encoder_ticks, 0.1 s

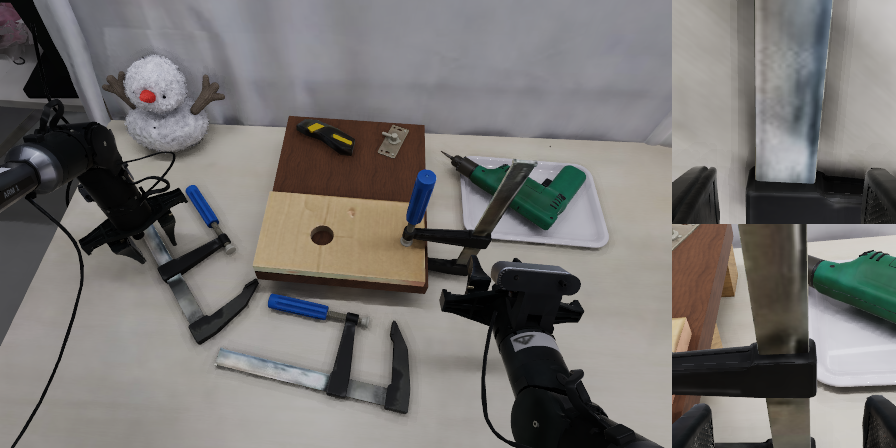R joints 26 86 -22 34 -39 -16, 356 -220 160, 92 4 -40, 3 -100 -3, 49. L joints 3 125 -89 -7 66 -35, 395 307 49, -11 -10 -99, 68 -73 0, 51. Camera 90 -34 664, 53 6 -85, 11 -99 0
2339,3021,1794,2439,1605,1868,49,2087,3467,1037,1974,2794,1649,51

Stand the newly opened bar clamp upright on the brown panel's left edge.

2339,3021,1794,2439,1605,1868,50,2084,3484,1052,1974,2759,1674,50
